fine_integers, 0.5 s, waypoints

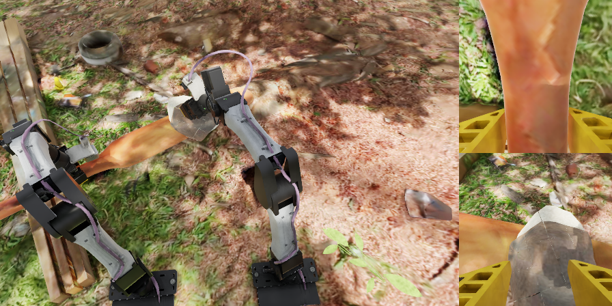R 504 40 269, 61 57 -56, 69 -73 2, 51. L 328 416 165, 19 -13 -97, -83 -54 -9, 47. Camera -158 -41 918, 57 -4 -82, -8 -100 -1
50440,3995,26851,-23253,-9389,-12530,5066,32775,41598,16547,27194,-14902,3520,4669

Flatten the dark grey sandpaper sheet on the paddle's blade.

48109,883,27888,-23858,-8845,-12283,6602,32782,41598,16548,27186,-14911,3531,3914
